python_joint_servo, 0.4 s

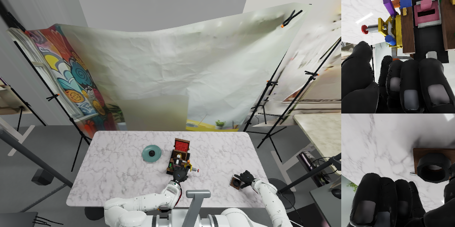R joints -117 -25 95 -76 -74 -31 -20, 358 -517 52, -5 25 -97, -98 -21 0, 65, tips -8 -111 216, 12 -187 210, 12 -122 113, 25 -126 115, 25 -115 98. L joints 63 -52 -11 -126 68 52 -13, 356 -59 222, 21 -64 -74, 96 -3 30, 32, tips -16 147 191, -5 178 196, -9 130 109, -4 127 98, 8 126 85. Camera -88 66 1320, 69 -1 -73, -1 -100 1
right.servo_j([-2.038, -0.435, 1.650, -1.324, -1.288, -0.534, -0.349])
right.gripper.move(0.065)
right.move_thumb(-0.008, -0.111, 0.216)
right.move_index(0.012, -0.187, 0.210)
right.move_middle(0.012, -0.122, 0.113)
right.move_ring(0.025, -0.126, 0.115)
right.move_little(0.025, -0.115, 0.098)
left.servo_j([1.092, -0.908, -0.196, -2.205, 1.180, 0.911, -0.224])
left.gripper.move(0.032)
left.move_thumb(-0.016, 0.147, 0.191)
left.move_index(-0.005, 0.178, 0.196)
left.move_middle(-0.009, 0.130, 0.109)
left.move_ring(-0.004, 0.127, 0.098)
left.move_little(0.008, 0.126, 0.085)

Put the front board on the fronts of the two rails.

right.servo_j([-1.968, -0.474, 1.579, -1.283, -1.326, -0.515, -0.361])
right.gripper.move(0.068)
right.move_index(0.013, -0.187, 0.210)
left.gripper.move(0.031)
left.move_thumb(-0.016, 0.146, 0.191)
